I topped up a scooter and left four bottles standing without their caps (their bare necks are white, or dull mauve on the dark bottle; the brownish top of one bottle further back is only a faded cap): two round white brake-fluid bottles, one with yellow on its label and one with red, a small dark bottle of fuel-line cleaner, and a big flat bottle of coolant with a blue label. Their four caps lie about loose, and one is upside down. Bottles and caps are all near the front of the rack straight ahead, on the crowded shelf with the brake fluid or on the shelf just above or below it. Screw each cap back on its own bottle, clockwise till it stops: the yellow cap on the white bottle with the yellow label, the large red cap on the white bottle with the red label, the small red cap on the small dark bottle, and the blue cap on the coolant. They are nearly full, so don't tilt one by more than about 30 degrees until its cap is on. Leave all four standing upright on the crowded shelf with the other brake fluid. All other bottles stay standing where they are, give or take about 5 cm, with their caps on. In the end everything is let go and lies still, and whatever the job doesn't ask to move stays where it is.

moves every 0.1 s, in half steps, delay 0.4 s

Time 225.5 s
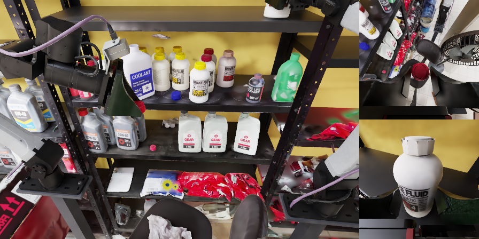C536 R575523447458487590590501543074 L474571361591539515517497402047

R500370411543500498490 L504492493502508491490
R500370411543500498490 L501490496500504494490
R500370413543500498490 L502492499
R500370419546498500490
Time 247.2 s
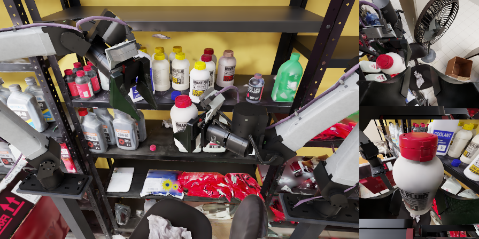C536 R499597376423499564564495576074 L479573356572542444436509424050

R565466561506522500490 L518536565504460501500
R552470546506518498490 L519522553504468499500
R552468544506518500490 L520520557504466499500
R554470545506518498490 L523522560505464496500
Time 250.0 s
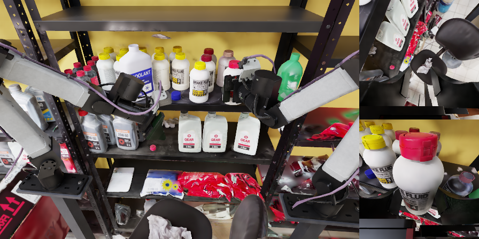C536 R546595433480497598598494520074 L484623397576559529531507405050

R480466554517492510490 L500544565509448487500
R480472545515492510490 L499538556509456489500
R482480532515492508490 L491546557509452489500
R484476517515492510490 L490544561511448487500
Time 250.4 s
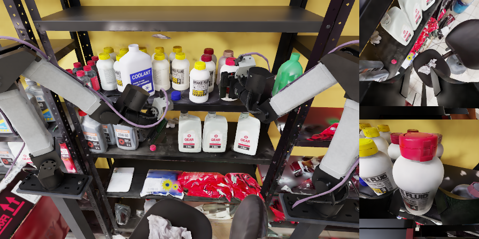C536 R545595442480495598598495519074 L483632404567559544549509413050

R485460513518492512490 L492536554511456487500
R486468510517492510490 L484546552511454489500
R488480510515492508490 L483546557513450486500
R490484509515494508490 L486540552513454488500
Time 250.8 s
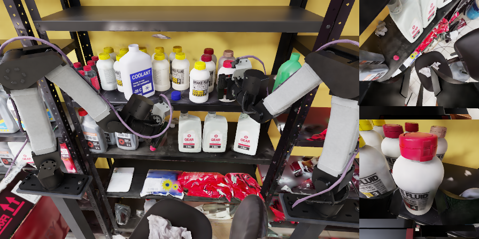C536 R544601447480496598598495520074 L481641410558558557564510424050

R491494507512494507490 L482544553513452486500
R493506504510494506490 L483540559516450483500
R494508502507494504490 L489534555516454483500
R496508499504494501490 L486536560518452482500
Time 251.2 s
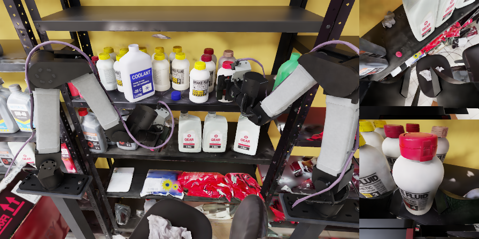C536 R543601447479493598598497520074 L478651415546557568577511438050

R496508499502494499490 L486534568519450480500
R496510499499494498490 L487532564519454480500
R496510499499494498490 L474538570518452482500
R496510499499494498490 L467536574520452482500
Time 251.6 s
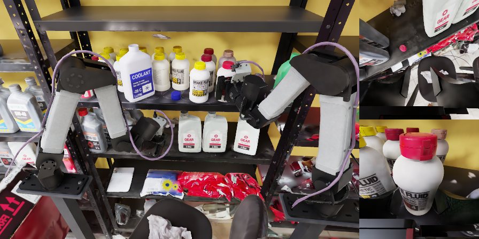C536 R543601448480488597598499520074 L474661419533555576587513452050

R496510499499494498490 L467536576518454482500
R496510499 L473524558517464485500
R496510499 L477516550515468487500
R498510499 L480514547515470487500
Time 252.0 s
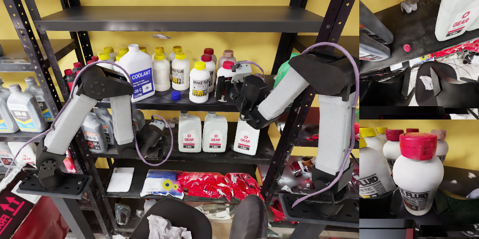C536 R543601448480487597598499521074 L471669425522550584594511469050

R498510499 L478520546514472490500
R498510499 L470522542512472492500
R498510499 L470520535510476493500
R498508499 L476516534510478493500
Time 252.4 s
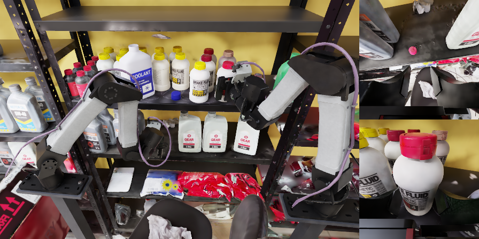C536 R542601448478486596597499522074 L468674432513546588598507482050

R499510498 L478514531510480493500
R498510499 L478514531509480495500
R498508499 L477516529509480495500
R499508498 L478516527509480495500
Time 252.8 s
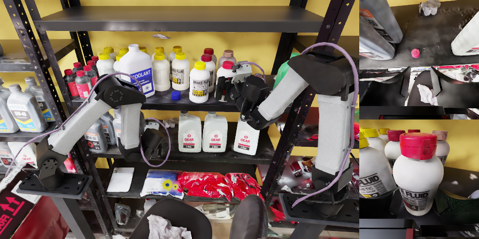C536 R542601448478486596597499523074 L466677435508544590599505489050

R499508498 L479514521508482498500
R499508498 L480510516508484498500
R499508498 L480506516508486498500
R500508500 L482508516506488500500
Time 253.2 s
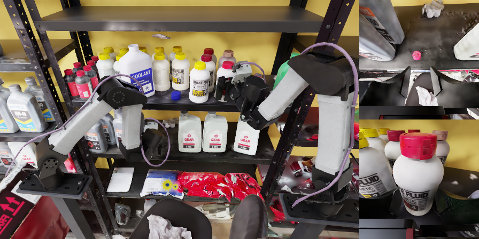C536 R542601448478486596597499523074 L466678438504542591600503494050

R500508500 L482508516506488500500
R500508500 L483508513504490501500
R500508500 L490502507504492499500
R500508500 L495498505
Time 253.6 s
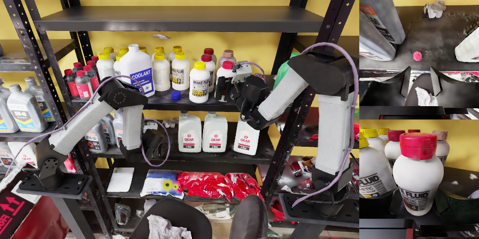C536 R542601448478486596597499523074 L465679439503541591600502496050

R500508500
R500508500
R500508500
R500508500
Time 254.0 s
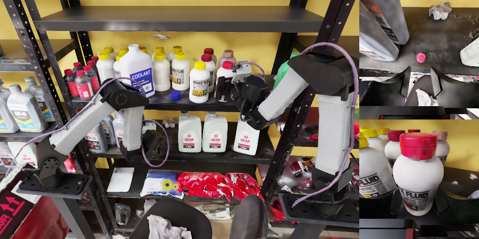C536 R542601448478486596597499523074 L463680441498539592600503501050

R500508500
R500508500498500499514
R500508500498500499514
R500506500498500499513
R502516501493502496500
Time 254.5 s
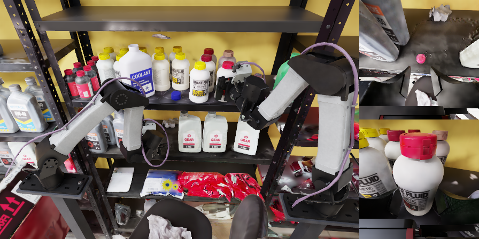C536 R542601448477486596597499523074 L463679441498539592600502501050

R504520501491502496500
R504520501491502496500
R504520501491502496500
R502518499493502496500
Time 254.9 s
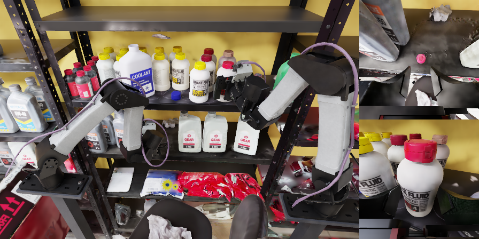C536 R542599448476483596597500524086 L463679441498539592600502501050

R502512499495502497500
R508500485
R517490470498504499500
R524480443
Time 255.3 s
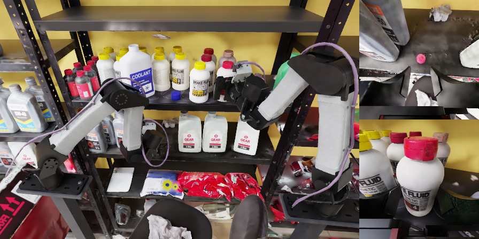C536 R542600448476485596597499524086 L463679441498539592600502501050

R527468428502506501500
R524466416503506503500
R522472415
R540486428496518499490
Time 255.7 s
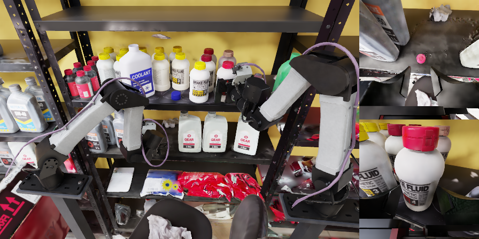C536 R543602446476489596597498524086 L463679441498539592600502501050

R558500442489530499490
R575514462483542499493
R582528475479550498500
R582536487479552498500
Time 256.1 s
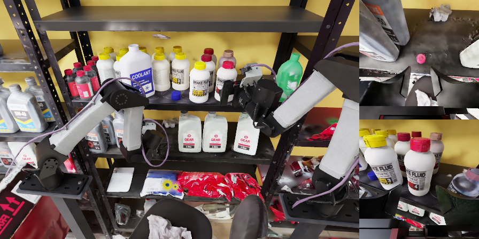C536 R546597432476488596597499524085 L463679441498539592600502501050

R577538493479548498500
R567534496483542499500
R549516497490530501500
R542506501494526502500
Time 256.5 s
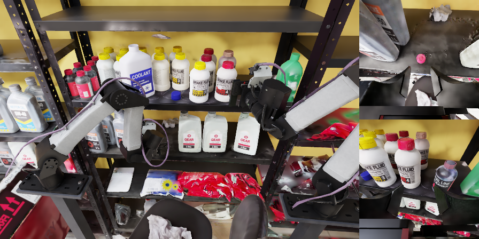C536 R553596427489491599599500511077 L463679441498539592600502501050

R536500502496522501500
R533496505497522503500
R531492508499522502500
R532488510499522504500
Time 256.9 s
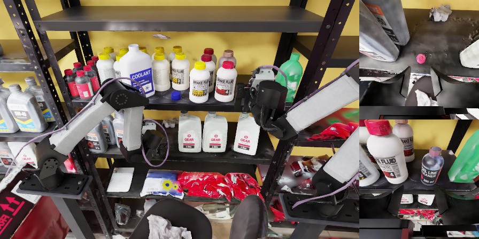C536 R562602426508502600600498492077 L463679441498539592600502501050

R532488510499522504500
R532492510499522502500
R527490509501518502500
R521490507501514502500
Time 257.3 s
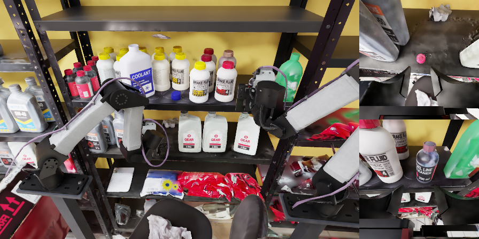C536 R565604426515505599599496485077 L463679441498539592600502501050

R516490506502510501500
R512490507502510501500
R512488507503508503500
R512488507503508503500
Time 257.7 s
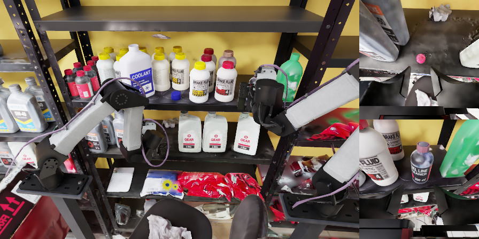C536 R568604426521506598598496480077 L463679441498539592600502501050

R510490506502508501500
R505494503
hold
hold
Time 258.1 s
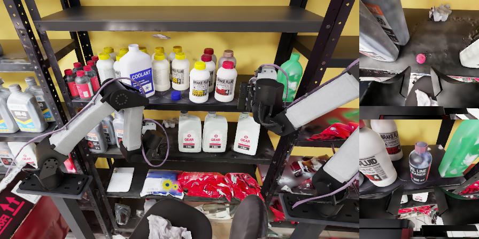C536 R569604427522506597597497478077 L463679441498539592600502501050

R498504499
R498504499
R498504499
R498504501
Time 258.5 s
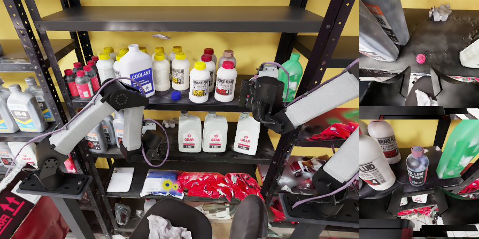C536 R570602427525505597597498475077 L463679441498539592600502501050

R498504499
R496504499
R498502501
R500502500
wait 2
R497500518504496501500 L506512515500502500500
R494498537509494502500 L511524530500504500500
R498500551511494503500 L509532541
R499490554514492504500 L508528542
R497482547514492506500 L510516535
R494480539514492504500 L514506529504506499500
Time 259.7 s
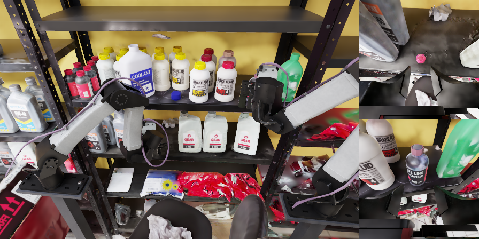C536 R570604428526506596597497474077 L463681442498539592600502501050

R494484531511494503500 L513498523505504496500
R497488526509494502500 L512496521505504496500
R498490523509494502500 L510496520505502496500
R500488523507496502500 L510498520505502496500
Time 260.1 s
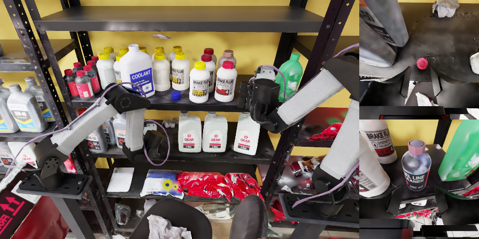C536 R572608434527506596596497473077 L462687447497541591600503502050

R498490523506496500500 L509498518505502496500
R498490523506496500500 L507498517
R497490519506496500500 L506498513
R497488513506494500500 L505498509
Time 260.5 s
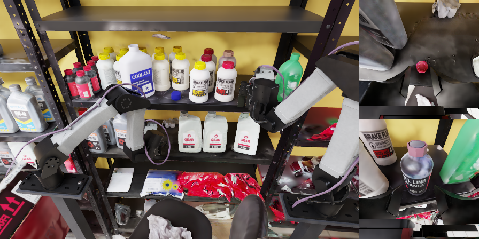C536 R573609437527505596596497473077 L462688450497541591600503502050

R494484510509494502500 L505498505
R494482510509494502500 L505498503
R496484509507494502500 L505498503
R496486507506494500500 L505498503
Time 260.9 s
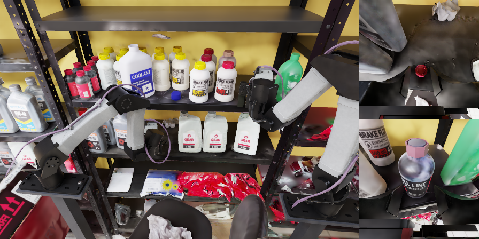C536 R573610439528506596596496472077 L463688452497540592600502502050

R496488507504496501500 L504498501
R495490504 L504498501
R497494503
R499496502
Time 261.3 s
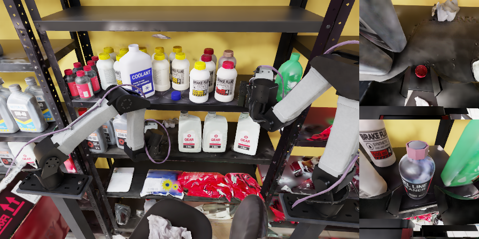C536 R573609440527504596596497473077 L463688452498539592600502501050

hold
hold
hold
hold
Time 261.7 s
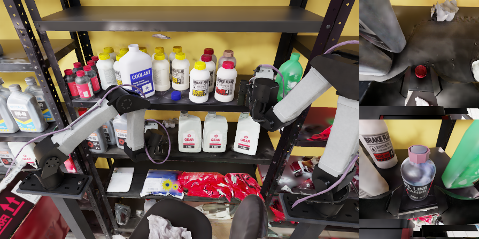C536 R573608440525503597597498475077 L463688452498539592600502501050

hold
R502500499500500500460 L500500500500498500460
R502500499500500500460 L500500500500498500460
R502500499500500500460 L500500500500498500466
R499500498500500500460 L498500499500498500469
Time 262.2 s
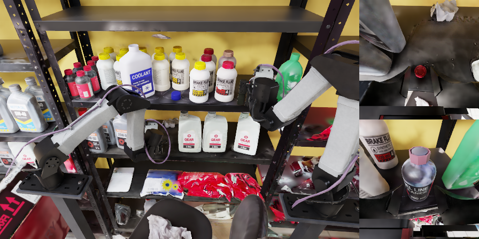C536 R572608441525503597597498475077 L463688452499539592600502500050

R499500498500500500460 L498502499500498500469
R499500498500500500460 L498500499500498500469
R498484501507500504490 L499488496
R499468504512500507490 L498476494
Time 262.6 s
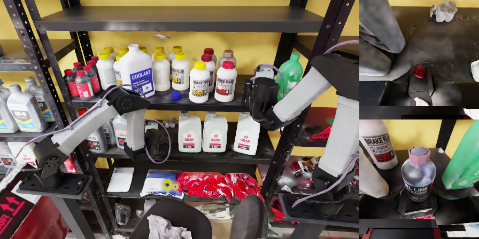C536 R573608441525503597597498475052 L464688453499539592600502500031

R499446504512500507490 L496464478
R499428504512500505490 L493450460
R499422504510500506490 L503434443500504500490
R501428502507500504490 L519420436501510498490
R502450499 L528414438501512498490
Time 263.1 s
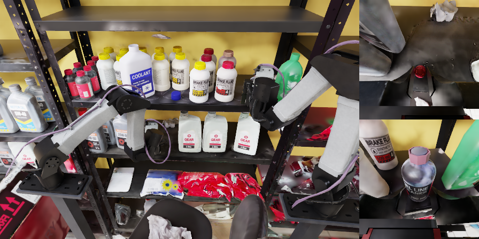C536 R573607441525502597597499475052 L463688452499539592600502500031

R502476493 L527412440501514498490
R501488487 L523414442499516498490
R500490484 L516418439498518501490
R498490469 L519416441498520501490
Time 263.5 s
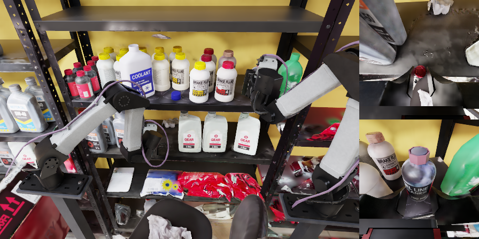C536 R572597442525496597597504475052 L463683442503542591600505494031

R497492453 L523414442496524501490
R500498440 L525414443494528502490
R498500434 L524416443494532502490
R500500435495504497490 L519420443495536504490
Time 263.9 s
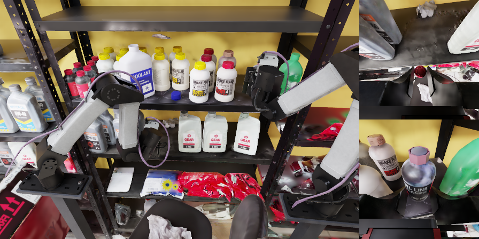C536 R572595442525497597597503475052 L467672432512543590599505484031

R503498437495506497490 L516424439493538506490
R485504432495502495490 L516424439496538507490
R465512429492498494490 L518424437496540507490
R452518426492496492490 L514430438496540507490
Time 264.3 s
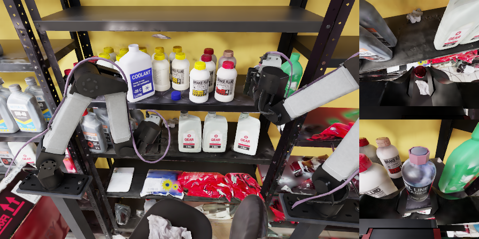C536 R571593435523496597597504477052 L472659424524543587596503472031

R449522429492494492490 L507436438496540507490
R452522433492494492490 L505438436496540507490
R452520434494494493490 L504440434498540507490
R453518436494494493490 L504440432498542507490
